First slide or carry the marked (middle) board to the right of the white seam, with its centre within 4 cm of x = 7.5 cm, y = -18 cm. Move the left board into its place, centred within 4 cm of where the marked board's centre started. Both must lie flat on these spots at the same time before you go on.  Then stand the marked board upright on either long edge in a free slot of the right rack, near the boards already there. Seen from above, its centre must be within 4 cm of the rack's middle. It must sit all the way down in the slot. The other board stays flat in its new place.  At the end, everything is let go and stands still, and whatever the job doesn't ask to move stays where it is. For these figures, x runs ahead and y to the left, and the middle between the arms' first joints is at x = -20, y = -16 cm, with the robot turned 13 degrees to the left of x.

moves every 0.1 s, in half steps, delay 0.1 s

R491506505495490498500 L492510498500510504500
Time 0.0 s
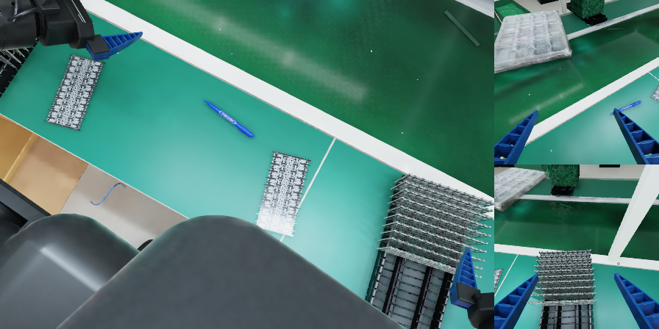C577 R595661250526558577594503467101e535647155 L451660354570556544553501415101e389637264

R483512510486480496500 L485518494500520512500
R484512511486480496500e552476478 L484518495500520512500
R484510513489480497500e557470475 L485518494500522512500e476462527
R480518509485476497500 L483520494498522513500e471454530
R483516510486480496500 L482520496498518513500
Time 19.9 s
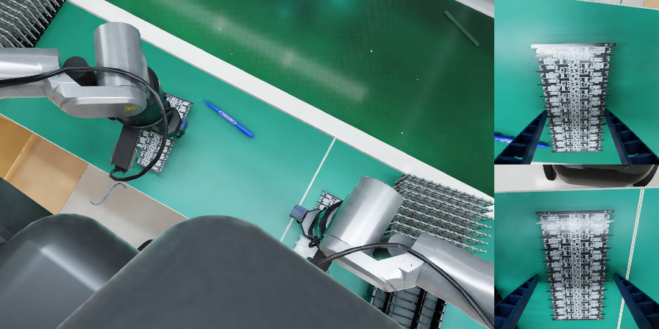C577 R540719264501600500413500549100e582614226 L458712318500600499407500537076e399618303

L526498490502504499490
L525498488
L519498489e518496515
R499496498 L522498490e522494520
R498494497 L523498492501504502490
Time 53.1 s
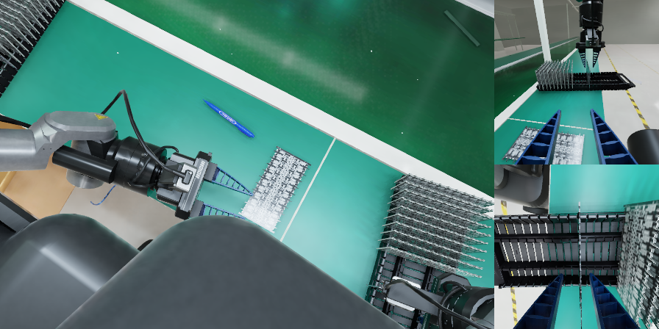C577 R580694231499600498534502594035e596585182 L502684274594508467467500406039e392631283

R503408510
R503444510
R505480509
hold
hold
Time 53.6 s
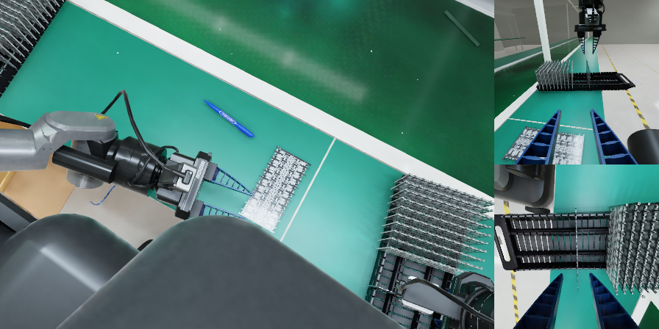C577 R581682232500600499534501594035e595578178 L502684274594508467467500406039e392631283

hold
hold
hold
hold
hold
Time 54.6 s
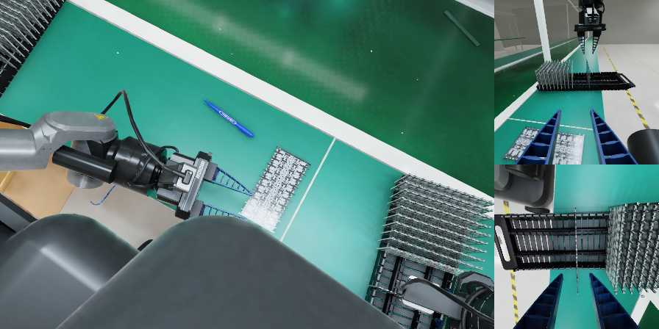C577 R581682232500600500534500594035e595578178 L502684274594508467467500406039e392631283

done
